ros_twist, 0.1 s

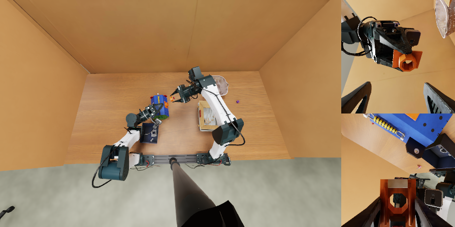R 350 11 265, -7 81 -58, -83 -37 -42, 38. L 309 80 263, 48 -86 15, 36 4 -93, 61. Camera 19 35 896, 35 -1 -94, -2 -100 0

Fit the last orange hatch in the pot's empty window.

right_twist: {linear: {x: -0.022, y: 0.011, z: 0.014}, angular: {x: 0.03, y: 0.17, z: -0.11}}
right_gripper: {position: 0.000}
left_twist: {linear: {x: 0.000, y: 0.000, z: 0.000}, angular: {x: 0.00, y: 0.00, z: 0.00}}
left_gripper: {position: 0.062}
